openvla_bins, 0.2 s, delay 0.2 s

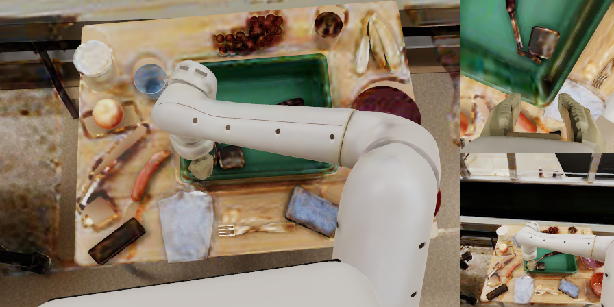R -70 9 1207, 0 31 95, 49 83 -27, 63. Camera 1250, 0 -31 -95

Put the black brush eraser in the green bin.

122 133 126 127 128 126 105
